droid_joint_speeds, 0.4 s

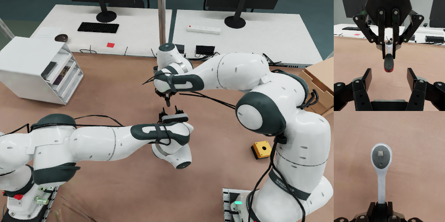R joints 28 30 15 -97 -10 126 31, 508 -83 153, 0 0 -100, 26 -97 0, 20. L joints -83 59 13 -74 72 104 -129, 438 -103 150, 94 25 -21, 26 -97 0, 65. Camera -112 -145 989, 53 6 -84, 10 -100 0

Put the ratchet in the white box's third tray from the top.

[0.00, -0.01, 0.00, -0.01, 0.00, 0.01, 0.00, 1.00, 0.05, 0.03, 0.02, 0.02, 0.02, 0.05, 0.00, 0.28]
